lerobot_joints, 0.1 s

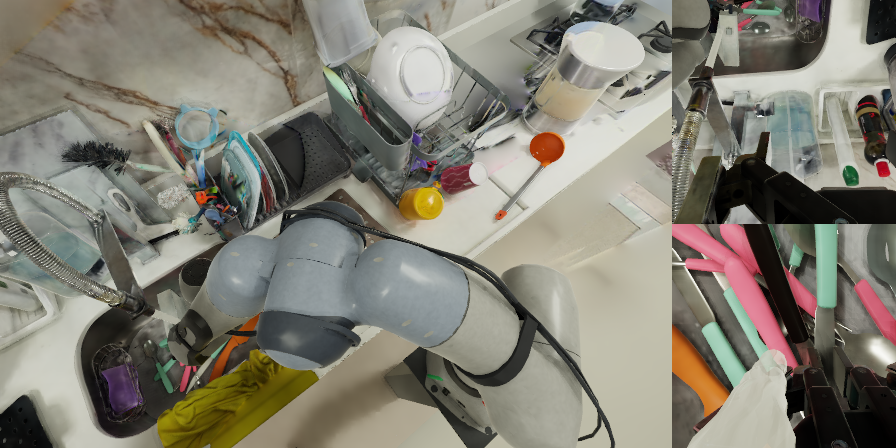R joints 38 61 6 -98 28 170 111, 484 167 37, 5 29 -96, 99 -14 1, 16. L joints 5 -63 5 -159 2 125 9, 346 352 594, 48 2 -88, 2 100 3, 88. Camera 131 -47 1014, 36 -26 -90, -58 -81 0
{"right_j1.pos": 38.2, "right_j2.pos": 60.6, "right_j3.pos": 6.4, "right_j4.pos": -97.6, "right_j5.pos": 28.4, "right_j6.pos": 169.7, "right_j7.pos": 111.2, "right_grip.pos": 18, "left_j1.pos": 4.6, "left_j2.pos": -63.3, "left_j3.pos": 5.5, "left_j4.pos": -158.7, "left_j5.pos": 1.9, "left_j6.pos": 124.7, "left_j7.pos": 9.0, "left_grip.pos": 100}

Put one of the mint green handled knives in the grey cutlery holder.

{"right_j1.pos": 37.1, "right_j2.pos": 58.2, "right_j3.pos": 7.3, "right_j4.pos": -99.7, "right_j5.pos": 28.5, "right_j6.pos": 169.6, "right_j7.pos": 110.1, "right_grip.pos": 0, "left_j1.pos": 4.6, "left_j2.pos": -63.3, "left_j3.pos": 5.5, "left_j4.pos": -158.7, "left_j5.pos": 1.9, "left_j6.pos": 124.7, "left_j7.pos": 9.0, "left_grip.pos": 100}
